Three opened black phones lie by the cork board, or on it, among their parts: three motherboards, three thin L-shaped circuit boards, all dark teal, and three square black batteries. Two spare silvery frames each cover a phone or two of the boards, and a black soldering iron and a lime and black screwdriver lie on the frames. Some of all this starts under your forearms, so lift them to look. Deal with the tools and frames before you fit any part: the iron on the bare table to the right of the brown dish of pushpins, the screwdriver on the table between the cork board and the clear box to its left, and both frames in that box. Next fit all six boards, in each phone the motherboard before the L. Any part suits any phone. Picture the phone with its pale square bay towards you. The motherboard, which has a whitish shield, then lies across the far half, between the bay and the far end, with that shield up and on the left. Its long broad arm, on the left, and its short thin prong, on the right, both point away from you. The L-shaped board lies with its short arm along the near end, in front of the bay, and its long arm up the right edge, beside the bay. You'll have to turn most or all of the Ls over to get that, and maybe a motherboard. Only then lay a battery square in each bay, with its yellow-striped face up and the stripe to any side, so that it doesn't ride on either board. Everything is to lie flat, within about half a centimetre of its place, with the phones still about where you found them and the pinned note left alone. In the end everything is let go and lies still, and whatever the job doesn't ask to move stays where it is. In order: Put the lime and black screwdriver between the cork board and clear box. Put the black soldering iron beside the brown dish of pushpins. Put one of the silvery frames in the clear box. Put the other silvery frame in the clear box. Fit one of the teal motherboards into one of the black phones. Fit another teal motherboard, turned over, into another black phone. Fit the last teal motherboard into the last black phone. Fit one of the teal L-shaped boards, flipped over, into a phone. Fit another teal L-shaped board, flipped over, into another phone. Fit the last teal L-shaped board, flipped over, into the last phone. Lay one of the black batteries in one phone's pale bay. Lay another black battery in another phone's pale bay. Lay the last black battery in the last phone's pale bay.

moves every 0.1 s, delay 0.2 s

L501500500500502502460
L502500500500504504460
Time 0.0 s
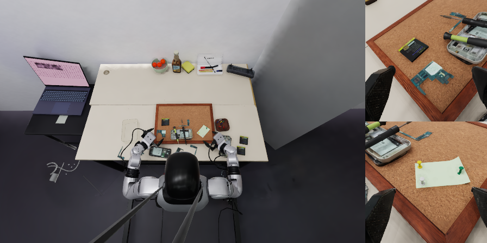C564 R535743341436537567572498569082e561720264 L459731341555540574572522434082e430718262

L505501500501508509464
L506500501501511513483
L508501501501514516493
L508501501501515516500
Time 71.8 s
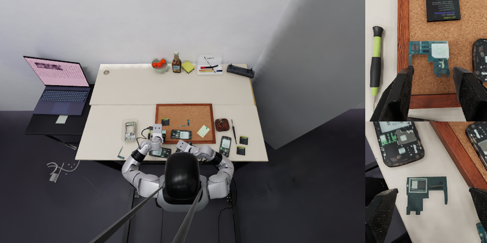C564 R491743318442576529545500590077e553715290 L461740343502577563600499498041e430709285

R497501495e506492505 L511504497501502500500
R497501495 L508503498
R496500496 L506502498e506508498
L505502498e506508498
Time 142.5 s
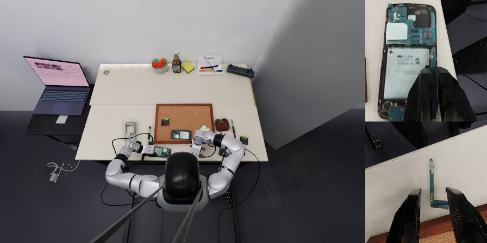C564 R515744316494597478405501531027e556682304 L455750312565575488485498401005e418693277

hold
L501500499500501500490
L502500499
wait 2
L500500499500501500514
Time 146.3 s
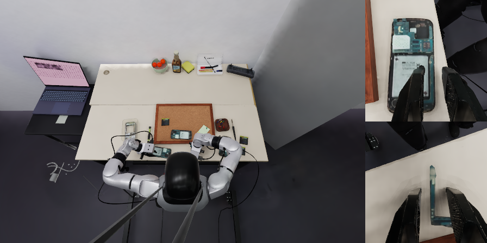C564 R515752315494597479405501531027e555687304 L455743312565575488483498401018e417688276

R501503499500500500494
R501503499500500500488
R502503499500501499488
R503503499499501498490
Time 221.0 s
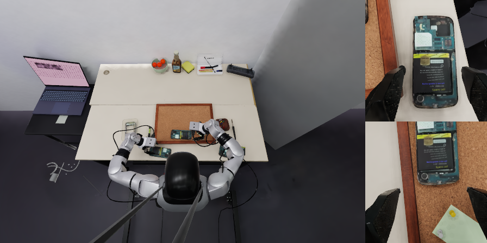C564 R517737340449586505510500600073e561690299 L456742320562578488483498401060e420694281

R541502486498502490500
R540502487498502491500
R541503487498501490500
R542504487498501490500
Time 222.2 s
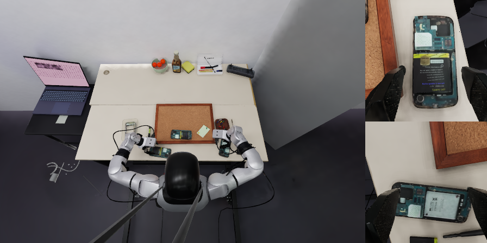C564 R556738328476597502515502599073e574682284 L456742320562578488483498401060e420694281

R546510487498502489500
R546510486498502489500
R532508490499502493500
R529507491499502493500
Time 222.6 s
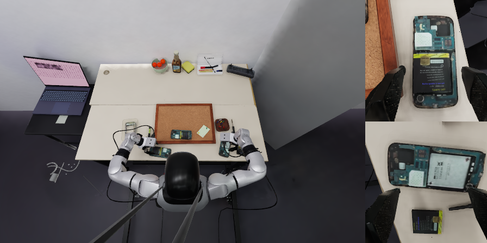C564 R569741324486599500516502599073e576681280 L456742320562578488483498401060e420694281

R528507491498502493500
R530507490498502493500
R527506490498502494500
R524505491498502494500
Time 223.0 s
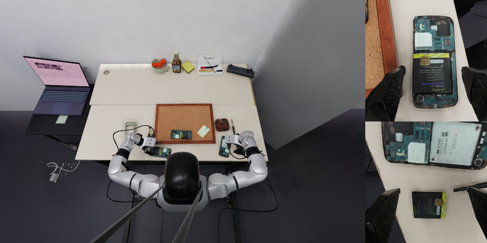C564 R576742323491600500516501599073e576680279 L456742320562578488483498401060e420694281

R520504492498502495500
R518505492498502495500
R517505492498502496500
R517505491498502496500
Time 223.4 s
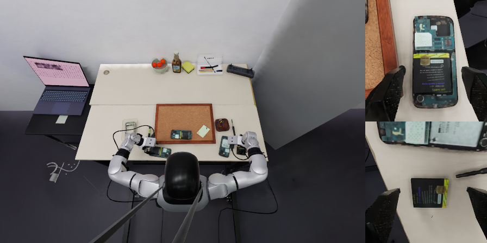C564 R581743322494600500517501599073e576680278 L456742320562578488483498401060e420694281

R517504491498502496500
R516504491498502496500
R514504493499502496500
R512503493499502496500
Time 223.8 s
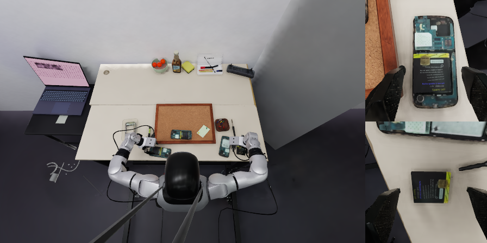C564 R583743321496600500517501599073e576681278 L456742320562578488483498401060e420694281

R510503493498502497500
R509503493498502497500
R508503493498502498500
R508503493498501498500
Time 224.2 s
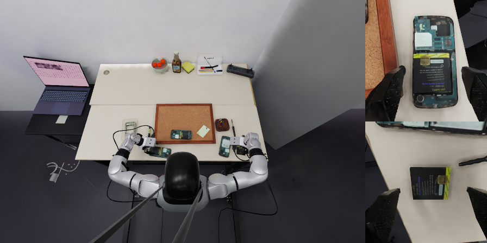C564 R584743321497600500518500598073e577680278 L456742320562578488483498401060e420694281

R506502495
R505501497
R503501498
hold
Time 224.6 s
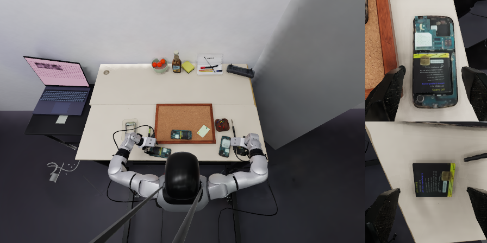C564 R586744319498600499518501598073e577681278 L456742320562578488483498401060e420694281

hold
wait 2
R501504501
R502508501
R503514502
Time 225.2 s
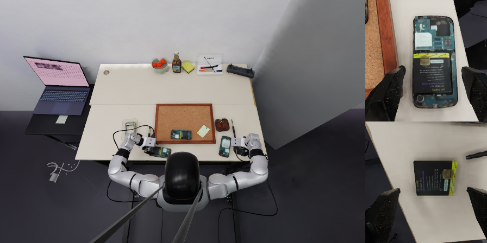C564 R586744319499600499518502598073e577681278 L456742320562578488483498401060e420694281

R502519502500501500500
R502518502
R501514501
R501509501
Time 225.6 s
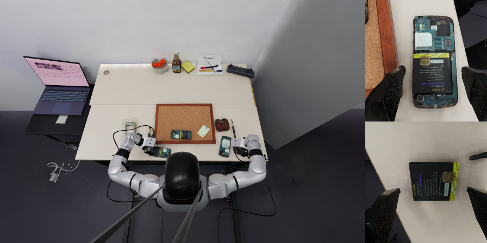C564 R587750320499600499519502598073e576684279 L456742320562578488483498401060e420694281

R499506500
R499504500500499500460
R498502500499499500460
R498502500499499501460
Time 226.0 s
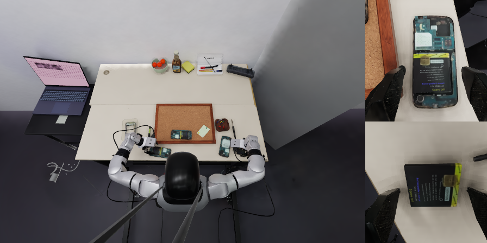C564 R588752320500600499520501598060e576685280 L456742320562578488483498401060e420694281

R498502500500500501460
R497501501500500501460
R497501500500500501460
R498496500
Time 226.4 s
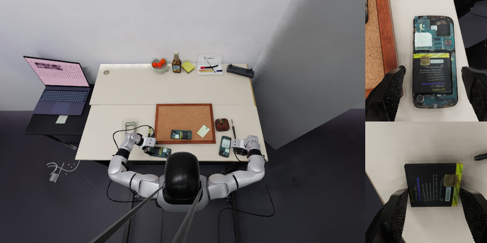C564 R588752320500600499519501598053e576685280 L456742320562578488483498401060e420694281

R498490500
R499481500
R501473502
R500479503
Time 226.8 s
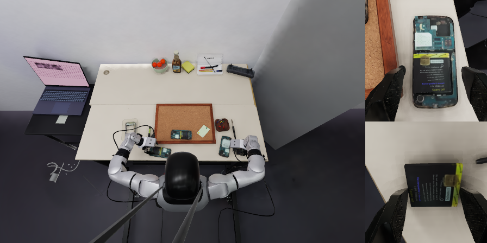C564 R588750319499600498518502598053e576684279 L456742320562578488483498401060e420694281

R499489502
R499495502
R501495502
R501496502
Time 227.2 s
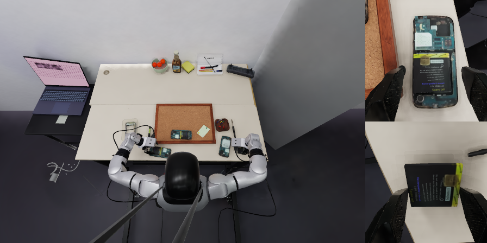C564 R587746319499600498518502598053e576682278 L456742320562578488483498401060e420694281

R501496502
R501497502
R500498501
hold
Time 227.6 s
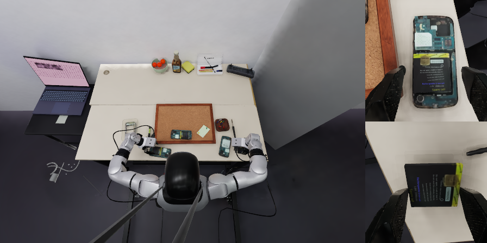C564 R588745319499600498518502598053e576682278 L456742320562578488483498401060e420694281

hold
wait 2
R494498503
R488497506500502500490
R477497512499503499490
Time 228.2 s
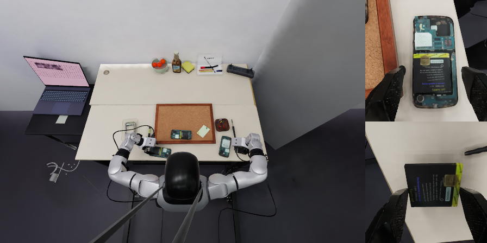C564 R587745320499600499519501598053e576682279 L456742320562578488483498401060e420694281

R469498515498504499490
R471499513498503499490
R477500510499503499490
R481501509499503499490
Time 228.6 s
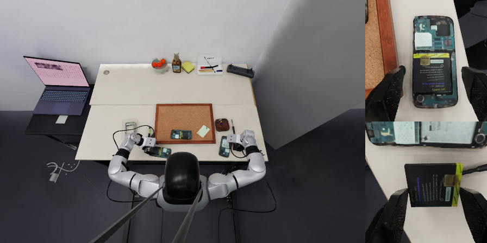C564 R578744325498600498523502597053e575683282 L456742320562578488483498401060e420694281

R481501510
R484501509500502499490
R488501507
R491501505
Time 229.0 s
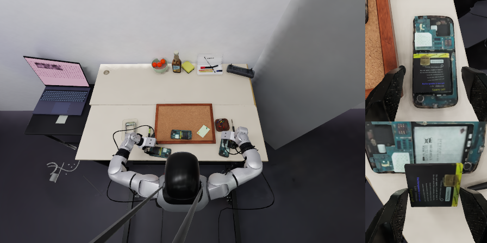C564 R572744328498600498527503596053e573684285 L456742320562578488483498401060e420694281

R492501504
R492501504499500499490
R491501505
R492501505
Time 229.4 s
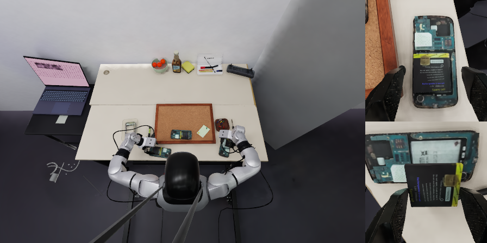C564 R568744330498600497528503596053e572685288 L456742320562578488483498401060e420694281

R495501504
R497501503
R498501502
R499500502
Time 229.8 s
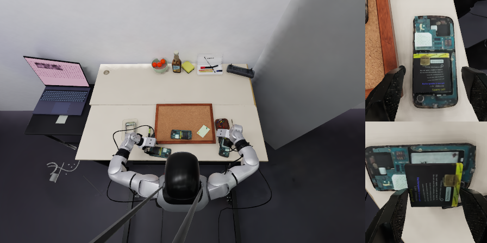C564 R567744331498600496528504596053e571686289 L456742320562578488483498401060e420694281

R499500502
R499500502
R499500502
hold
hold
